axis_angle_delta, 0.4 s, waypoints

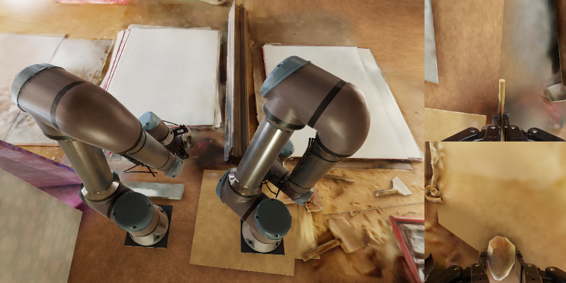R 273 -199 30, 0 31 -95, -100 1 0, 37. L 326 114 110, 3 -37 -93, 100 9 0, 6. Camera -179 -40 1082, 52 3 -85, 5 -100 0

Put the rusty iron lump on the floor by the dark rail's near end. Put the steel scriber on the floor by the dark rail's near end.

right position: 0.0 0.1 0.0; rotation: -0.23 0.60 0.77 0.1; gripper: 0.6
left position: 0.1 -0.1 0.1; rotation: -0.77 -0.44 0.46 0.2; gripper: 0.0
